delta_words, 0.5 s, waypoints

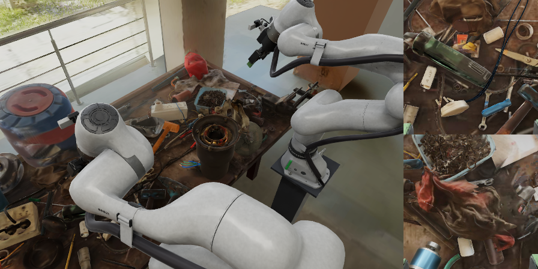R 238 667 1083, -34 89 31, 70 2 71, 91. L -321 645 500, -37 86 35, 71 2 71, 91. Camera 1056, 0 73 69, 100 0 0

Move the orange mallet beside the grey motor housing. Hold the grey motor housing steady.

R left 7 down 2 near 32 tipnear 2 cw 1 tipright 2 close 6 L right 18 down 19 away 45 ccw 2 tipright 1
